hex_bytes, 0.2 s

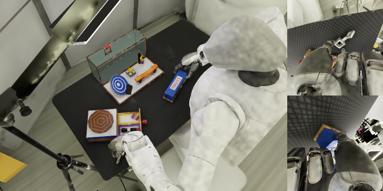R 243 1004 752, -26 83 -49, 86 -3 -52, 54, tips -47 -66 202, -44 -131 202, -18 -77 99, 1 -78 93, 19 -85 82. L -117 1010 276, -5 97 -22, -94 3 33, 40, tips -50 74 198, -48 122 199, -21 74 101, -1 77 95, 18 83 84. Camera 1043, 0 86 52, 100 0 0

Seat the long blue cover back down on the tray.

800800800800800800DF18008008008008008008008008008008008008008008007F980081D800800800900800800800800800800800800800800800800800800800
